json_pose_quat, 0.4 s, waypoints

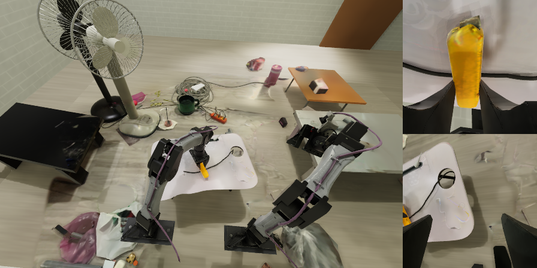R 336 -410 548, 78 18 -59, -6 -93 -36, 87. L 330 14 290, 0 -2 -100, 49 -87 1, 28. Camera -129 11 1126, 64 2 -77, 7 -100 3
{"right": {"position": [0.336, -0.410, 0.548], "rotation": [0.154, -0.886, 0.106, -0.424], "gripper": 0.087}, "left": {"position": [0.330, 0.014, 0.290], "rotation": [0.008, 0.968, 0.252, -0.001], "gripper": 0.028}}

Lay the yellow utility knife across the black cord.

{"right": {"rotation": [0.155, -0.886, 0.106, -0.424]}, "left": {"position": [0.324, 0.019, 0.279], "rotation": [-0.001, 0.967, 0.253, -0.007], "gripper": 0.012}}
